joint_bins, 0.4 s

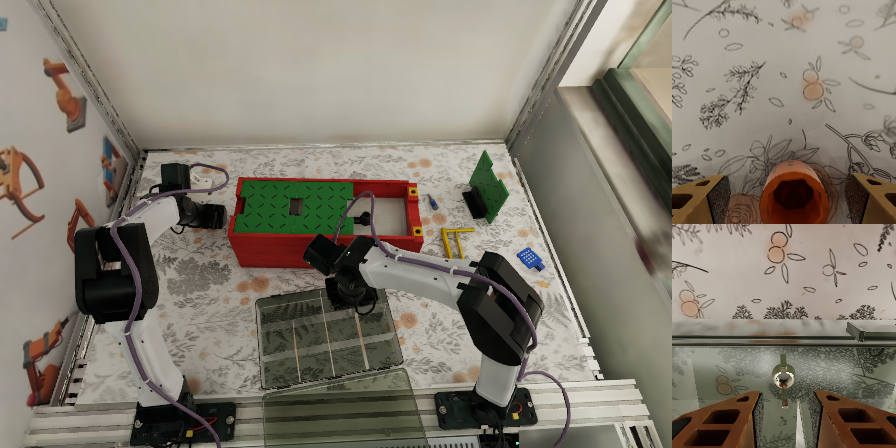R joints 52 106 74 -53 6 44, 230 -39 46, 13 0 -99, 13 -99 2, 25. L joints 3 117 79 -23 5 12, 485 319 28, 48 -7 -87, -14 -99 0, 61. Camera -102 16 879, 54 -3 -84, -5 -100 1

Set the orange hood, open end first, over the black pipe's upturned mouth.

128 128 128 128 128 128 69 128 128 128 128 128 128 153
